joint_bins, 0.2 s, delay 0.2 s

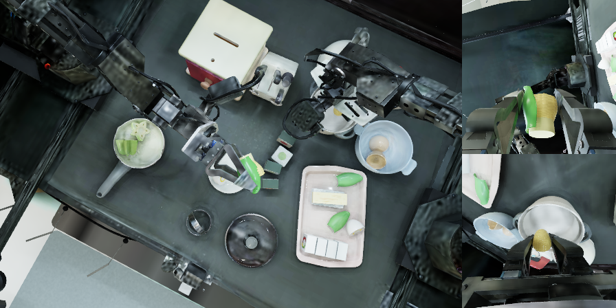R joints -21 24 6 -9 75 -79, 162 -124 63, 5 -31 -95, 47 85 -25, 30. L joints -10 3 47 1 -51 -78, -89 -6 229, -18 -98 0, 21 -4 -98, 39. Camera -114 17 717, 10 5 -99, 46 -89 0

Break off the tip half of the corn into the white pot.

128 131 131 128 122 129 0 128 128 128 128 128 128 0
